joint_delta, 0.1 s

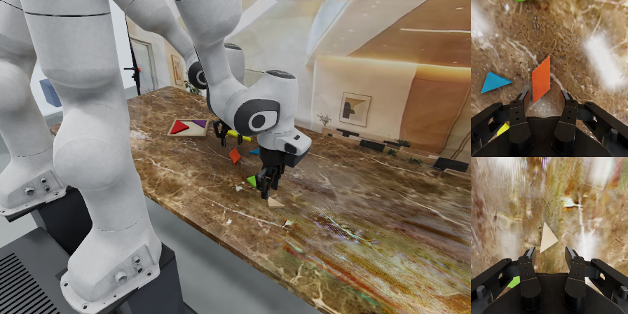R joints -35 3 10 -157 -1 160 19, 356 -383 57, -1 1 -100, -100 -5 1, 47. L joints -21 30 -15 -114 12 142 37, 498 -130 60, -1 0 -100, -83 56 0, 49. Camera -206 -698 578, 66 52 -54, 62 -79 0

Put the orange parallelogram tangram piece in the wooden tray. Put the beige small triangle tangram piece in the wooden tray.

R499503490500495506547500 L492507502508505499490499
